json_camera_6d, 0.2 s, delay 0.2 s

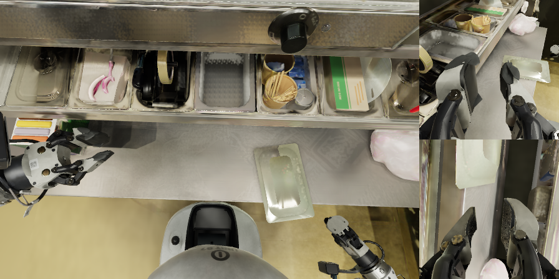R 389 263 668, -57 -71 41, -12 -42 -90, 28. L -184 11 359, 93 -33 15, 36 90 -24, 21. Camera 762, 0 -26 -97
{"right": {"position": [0.389, 0.263, 0.668], "rotation": [-0.811, 0.563, -0.160, -0.117, -0.423, -0.899], "gripper": 0.028}, "left": {"position": [-0.184, 0.011, 0.359], "rotation": [0.054, -0.275, -0.960, 0.362, 0.901, -0.238], "gripper": 0.021}}

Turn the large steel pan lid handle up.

{"right": {"position": [0.382, 0.278, 0.674], "rotation": [-0.796, 0.586, -0.154, -0.140, -0.425, -0.894], "gripper": 0.027}, "left": {"position": [-0.184, 0.011, 0.359], "rotation": [0.052, -0.274, -0.960, 0.361, 0.902, -0.238], "gripper": 0.022}}
